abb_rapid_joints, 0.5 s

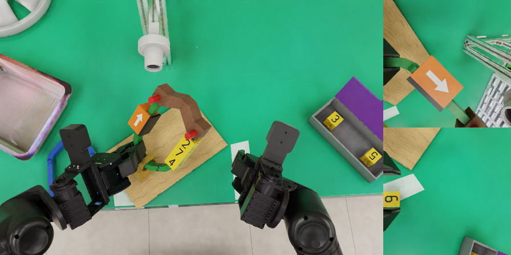R joints 0 -13 17 -121 -85 44 -87, 425 -142 105, 54 -9 -84, -40 -91 -15, 46. L joints -21 57 -55 -113 94 11 23, 467 117 104, 66 -50 -56, -21 -84 50, 12. Camera 207 4 978, 33 -1 -94, -4 -100 0
T_ROB_R: MoveAbsJ [0.3,-13.1,16.9,-120.7,-84.8,44.5,-87.2], vmax, fine, tool0;
T_ROB_R: g_MoveTo 46.4;
T_ROB_L: MoveAbsJ [-21.3,56.8,-54.7,-112.9,94.4,10.6,23.4], vmax, fine, tool0;
T_ROB_L: g_MoveTo 12.1;

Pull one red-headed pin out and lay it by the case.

T_ROB_R: MoveAbsJ [7.8,-17.9,12.2,-132.8,-89.9,36.7,-74.3], vmax, fine, tool0;
T_ROB_R: g_MoveTo 27.9;
T_ROB_L: MoveAbsJ [-8.1,50.3,-54.8,-110.8,80.2,-15.9,16.5], vmax, fine, tool0;
T_ROB_L: g_MoveTo 0.0;
